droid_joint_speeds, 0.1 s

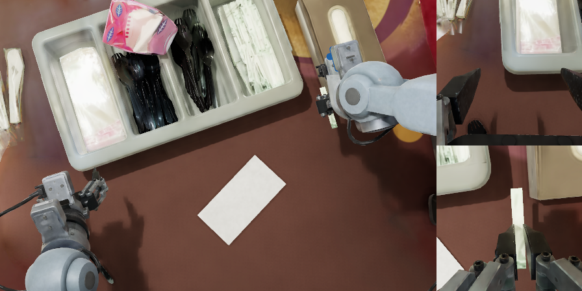R joints 12 37 -91 96 124 -21 37, 413 -273 129, 17 1 -99, 6 -100 0, 10. L joints 93 -72 -25 -117 -34 41 -24, 364 238 173, 63 1 -77, 10 -99 7, 79. Camera 168 2 1349, 17 -3 -99, -20 -98 0

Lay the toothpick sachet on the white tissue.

[0.00, 0.04, -0.03, 0.10, -0.04, -0.01, 0.00, 1.00, -0.02, 0.10, 0.08, 0.01, -0.15, -0.04, -0.20, 0.25]
